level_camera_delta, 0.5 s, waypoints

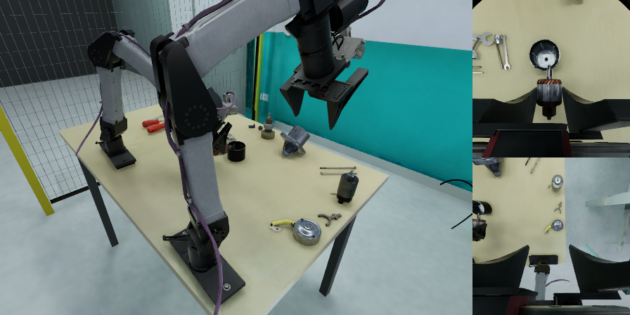R 168 211 508, 38 88 30, 64 -2 -77, 86. L -56 451 794, 59 71 38, 51 3 -86, 52. Camera 529, 0 53 85, 100 0 0

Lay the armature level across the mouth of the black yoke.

R500500500500500500501 L501471510503494490459
